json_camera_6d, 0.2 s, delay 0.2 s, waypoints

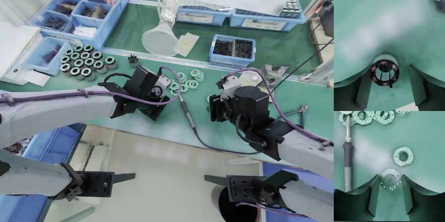R 187 -18 550, -25 -46 85, 94 -32 11, 42. L -57 -12 584, 35 -4 93, 76 59 -26, 66. Camera 556, -2 -39 -92
{"right": {"position": [0.187, -0.018, 0.550], "rotation": [-0.218, -0.830, -0.514, 0.942, -0.316, 0.110], "gripper": 0.042}, "left": {"position": [-0.057, -0.012, 0.584], "rotation": [0.544, -0.803, -0.244, 0.761, 0.594, -0.261], "gripper": 0.066}}

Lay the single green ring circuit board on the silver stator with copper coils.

{"right": {"position": [0.187, -0.018, 0.550], "rotation": [-0.215, -0.831, -0.513, 0.945, -0.311, 0.107], "gripper": 0.030}, "left": {"position": [-0.056, -0.015, 0.579], "rotation": [0.531, -0.804, -0.266, 0.764, 0.591, -0.260], "gripper": 0.066}}
